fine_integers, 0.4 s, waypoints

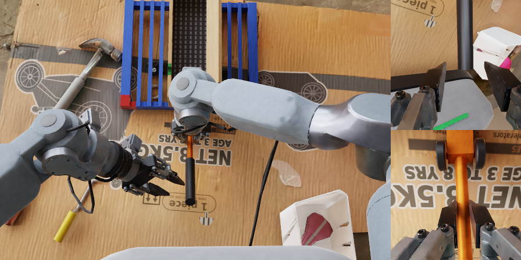R 369 22 65, -11 4 -99, -2 -100 -3, 14. L 235 56 226, -20 -62 -76, 42 -75 50, 42. Camera 107 12 1219, 25 0 -97, -1 -100 0
36881,2232,6536,-31017,288,1685,1399,23497,5636,22561,24421,4611,-4382,4243

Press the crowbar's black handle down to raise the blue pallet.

36814,2283,6494,-30992,326,1716,0,23423,4988,22128,24353,4763,-4834,4246
